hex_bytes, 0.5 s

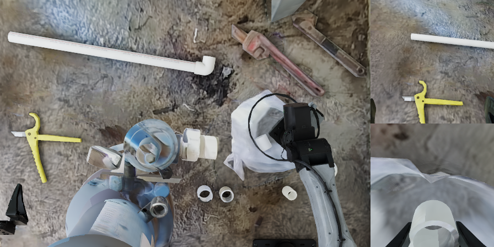R 322 987 -119, 12 99 8, 77 -4 -64, 37. L -386 754 -217, 2 55 84, 100 -2 -1, 98. Camera 1060, 4 99 -10, 100 -4 0

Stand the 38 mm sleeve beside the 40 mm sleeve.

80A8117447FF803801AD9800800800800800800000
